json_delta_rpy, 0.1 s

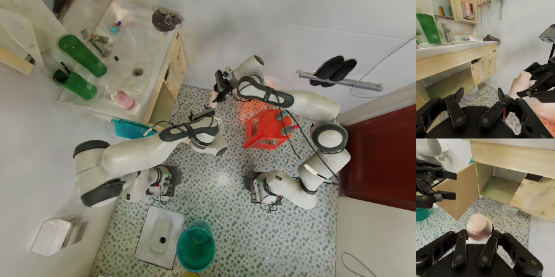R 544 23 742, -16 62 -76, 97 25 0, 53. L 440 116 781, 81 45 -37, 48 -88 0, 89. Camera 72 -1 1550, 23 5 -97, 7 -100 -3

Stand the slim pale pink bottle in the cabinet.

{"right": {"grip": 0.14}, "left": {"position": {"x": 2.2, "y": -13.3, "z": -7.5}, "rotation": {"roll": -0.2, "pitch": 0.1, "yaw": -2.7}}}
